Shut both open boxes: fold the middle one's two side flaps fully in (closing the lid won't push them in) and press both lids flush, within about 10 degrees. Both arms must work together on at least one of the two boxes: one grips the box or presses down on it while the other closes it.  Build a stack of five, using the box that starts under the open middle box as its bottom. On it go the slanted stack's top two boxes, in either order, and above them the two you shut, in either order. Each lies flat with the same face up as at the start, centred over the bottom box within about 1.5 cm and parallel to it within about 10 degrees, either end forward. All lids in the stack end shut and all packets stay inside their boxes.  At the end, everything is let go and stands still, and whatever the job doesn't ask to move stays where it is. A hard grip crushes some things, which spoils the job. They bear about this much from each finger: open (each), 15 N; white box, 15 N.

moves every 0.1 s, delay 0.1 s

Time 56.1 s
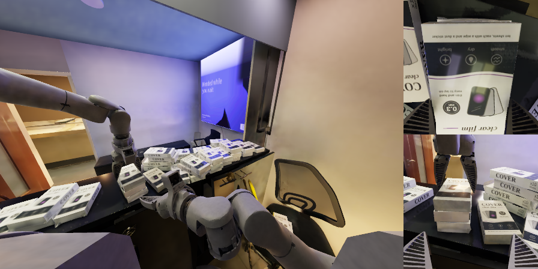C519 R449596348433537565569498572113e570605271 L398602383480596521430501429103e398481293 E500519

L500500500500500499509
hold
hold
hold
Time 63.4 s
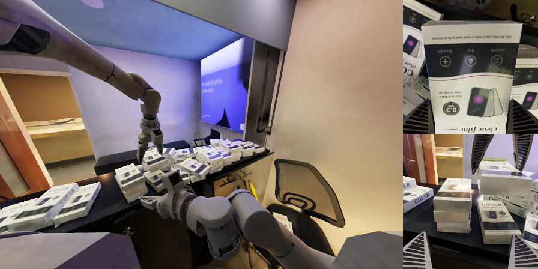C519 R449596348433537565569498572113e570605271 L425584391480596520430500429104e426465300 E500519

L449496484
L453501486e452515476
L458507488e450521478
L475523490
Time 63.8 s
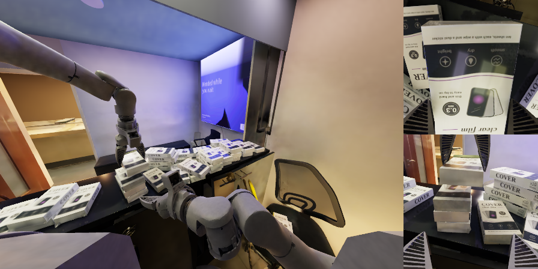C519 R449596348433537565569498572113e570605271 L403584385480596520429500429104e412468293 E500519

L490531495
L499525500e483518501
L499518500e483518500
L500510499
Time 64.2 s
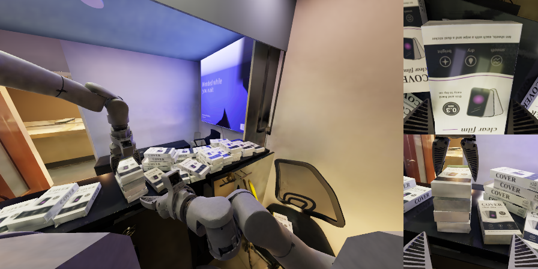C519 R449596348433537565569498572113e570605271 L399593383481596520429501430104e403474291 E500519

L499504499
hold
hold
L500501501501500500506
L500501501501500500506
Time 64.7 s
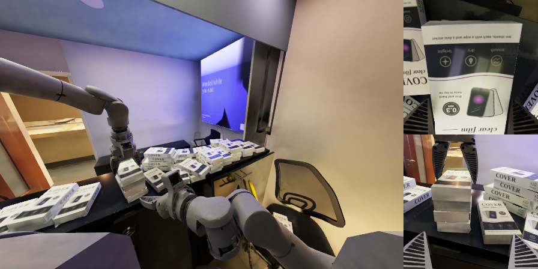C519 R449596348433537565569498572113e570605271 L399595383481596520429501429104e400477291 E500519

hold
L500498501
hold
hold
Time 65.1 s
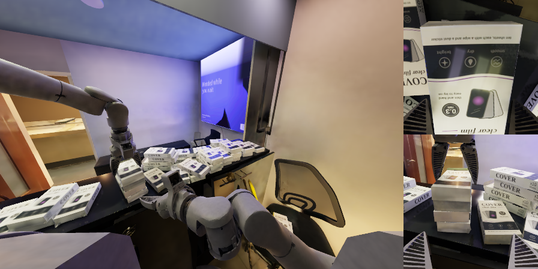C519 R449596348433537565569498572113e570605271 L399595383481596521429501429108e400477291 E500519

L500490501
L500479501
L516472504
L531471509
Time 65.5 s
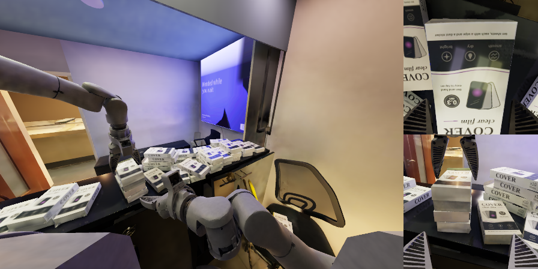C519 R449596348433537565569498572113e570605271 L400590383481596521429502429108e401475290 E500519

L543483513
L548496513
L551503512
L552504512
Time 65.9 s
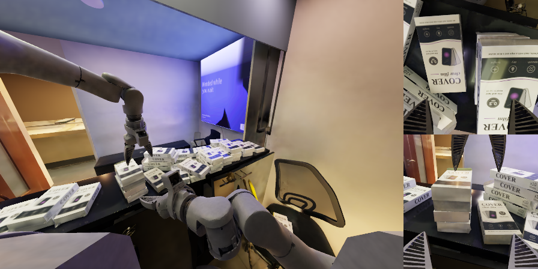C519 R449596348433537565569498572113e570605271 L417583389482596522429503429108e410471295 E500519

L551504513e543493526
L551503513e547495525
L553501516
L554502516
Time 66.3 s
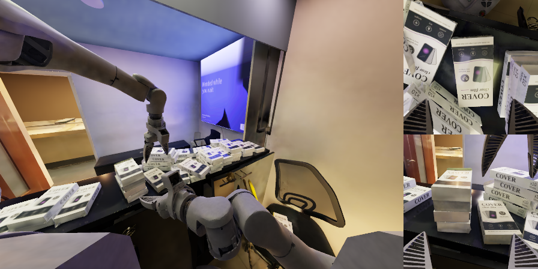C519 R449596348433537565569498572113e570605271 L438583395482596522429503429108e425469304 E500519

L551507515499499502500
L551509515499497502500
L551514515500496503500e555515521
L550518517501495503500e559520519
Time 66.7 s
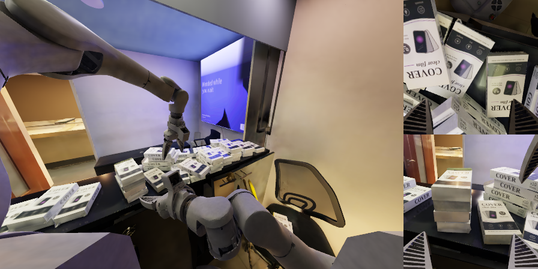C519 R449596348433537565569498572113e570605271 L459584402480596522431502427108e442472312 E500519

L550521519502493504500
L549524519503492505500
L539524512502494504500
L531520507501495503500
